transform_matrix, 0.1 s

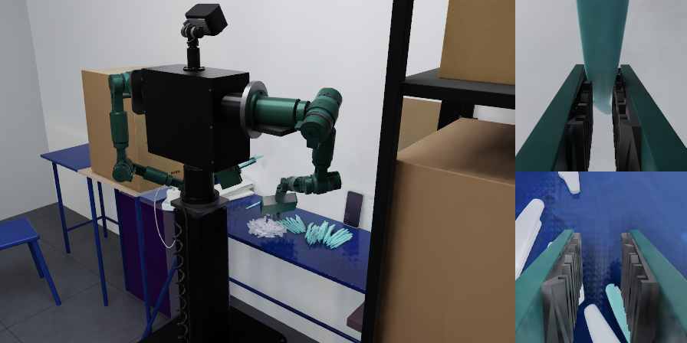R 448 58 27, 44 47 -76, 77 -63 6, 18. L 383 136 289, 64 -69 34, 10 -36 -93, 10. Camera -1037 -1085 920, 72 60 -34, 64 -77 0
right matrix: 0.456 0.774 0.440 0.448 0.617 -0.631 0.471 0.058 0.642 0.057 -0.765 0.027; gripper: 0.018
left matrix: -0.762 0.105 0.639 0.383 -0.629 -0.357 -0.691 0.136 0.156 -0.928 0.338 0.289; gripper: 0.010

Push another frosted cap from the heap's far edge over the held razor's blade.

right matrix: 0.455 0.775 0.440 0.447 0.616 -0.630 0.473 0.057 0.643 0.056 -0.764 0.024
left matrix: -0.762 0.103 0.640 0.382 -0.629 -0.356 -0.692 0.136 0.157 -0.929 0.335 0.287; gripper: 0.000
